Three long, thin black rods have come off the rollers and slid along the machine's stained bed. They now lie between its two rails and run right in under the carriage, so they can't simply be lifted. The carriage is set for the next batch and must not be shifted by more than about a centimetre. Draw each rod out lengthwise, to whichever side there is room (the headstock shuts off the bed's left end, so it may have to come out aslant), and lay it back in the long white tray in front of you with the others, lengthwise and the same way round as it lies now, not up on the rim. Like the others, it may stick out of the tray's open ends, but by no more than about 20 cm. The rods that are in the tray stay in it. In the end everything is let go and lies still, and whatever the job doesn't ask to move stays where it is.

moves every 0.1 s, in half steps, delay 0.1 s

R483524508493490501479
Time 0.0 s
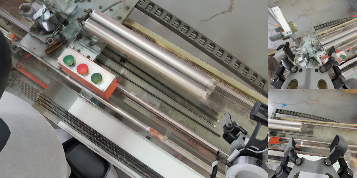C574 R570665275537559572589499455121e510677182 L443663393569559542554498416121e352673324

R467550518484482501479
R466552516483484502486e519466462
R467552515482482501477e528454454
R466558513479478498479
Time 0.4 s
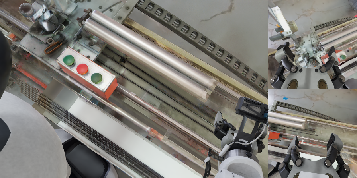C574 R565673279529565570594497465097e512675179 L443663393569559542554498416121e352673324

R469552513483482500487
R468550516484482498477e524466482
R466554519482480495479e533458482
R471548511482484495487
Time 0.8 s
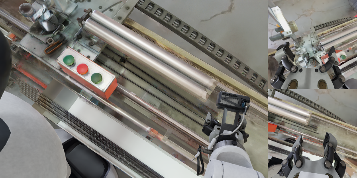C574 R558683282520573566597492479068e516669175 L443663393569559542554498416121e352673324

R471546513485482495477
R466552519483478494479
R470546515485482495487e521482508
R468546516486482494477e522482509
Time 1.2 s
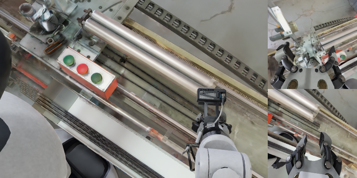C574 R551693285515579559599487493042e520666176 L443663393569559542554498416121e352673324

R468552516483480491479
R470544515487482493487
R468542519487482493500
R466552522486478491500
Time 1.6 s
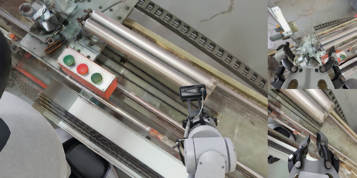C574 R546702288512584553598481507021e522665180 L443663393569559542554498416121e352673324

R467544520489482494500e511500523
R468544519489482491500e511500523
R470550521488478487500
R470542518490482493500
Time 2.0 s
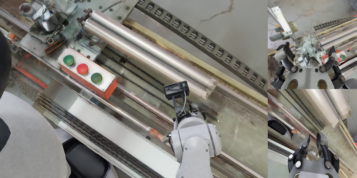C574 R540711292512588547594475523021e524667185 L443663393569559542554498416121e352673324

R468544519490482493500
R468552522488478487500
R466544519490482493500e502508528
R468542522492482491500e504506530
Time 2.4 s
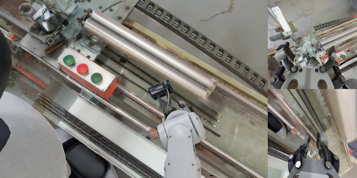C574 R534721295512590541588471537021e523670191 L443663393569559542554498416121e352673324

R473550526490478484500
R470544521492480491500
R468544525493480493500
R474552531492478486500
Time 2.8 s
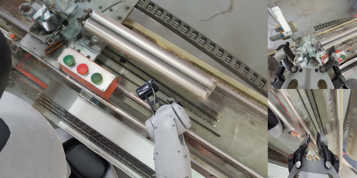C574 R529729300514591538580467551021e522672197 L443663393569559542554498416121e352673324

R470546526492482491500
R471544530493482493500
R479550539492480488500
R475550535490480490500
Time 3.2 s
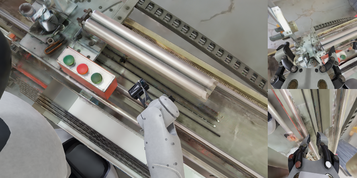C574 R525739305517592535569464563021e520675205 L443663393569559542554498416121e352673324

R479546539492482491500
R483550546492482491500
R483550546492484491500
R488532531494490494500
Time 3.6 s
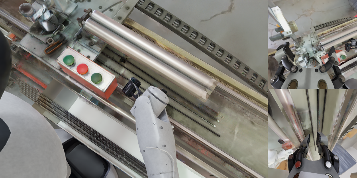C574 R522749313519593532558463573021e517677216 L443663393569559542554498416121e352673324

R490530521493494501500
R494532517491496503500
R494530517493496501500
R494524514493496501500
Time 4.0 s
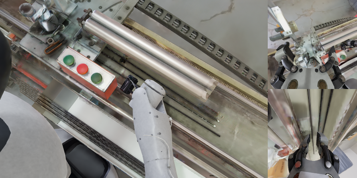C574 R520755318518594528554467577021e515678223 L443663393569559542554498416121e352673324

R496518510496498501500
R496514510496498501500
R496514507e502490520
R497512508e504490518
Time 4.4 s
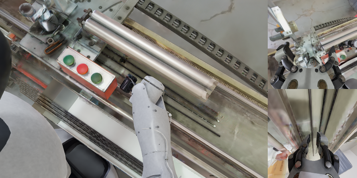C574 R519759320517595525553470579021e513677228 L443663393569559542554498416121e352673324

R500510506497498500500
R500510506
R497510506
R497506503
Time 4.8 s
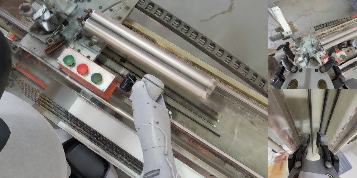C574 R519761321516596524553471580021e513676231 L443663393569559542554498416121e352673324

hold
hold
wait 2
R500506500493500504495
R500510500490500507495
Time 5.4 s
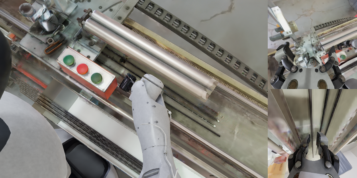C574 R519762321516596522553473580020e513676232 L443663393569559542554498416121e352673324

R500508503491500505500
R499506501494500506500
R497508500494500506500
R500508500e505488514
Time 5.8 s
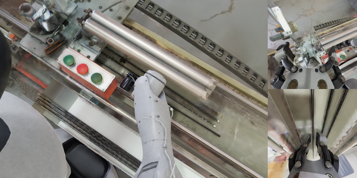C574 R519764320512598517553479582017e512675236 L443663393569559542554498416121e352673324

R500506503e510486510
R500500500
R500500500
hold
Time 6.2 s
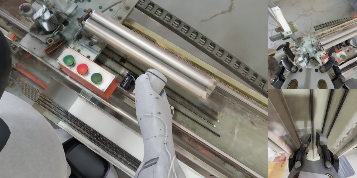C574 R518764321511598516554481582016e513673238 L443663393569559542554498416121e352673324

hold
hold
hold
R497504497501500501492
R496508496503500500492
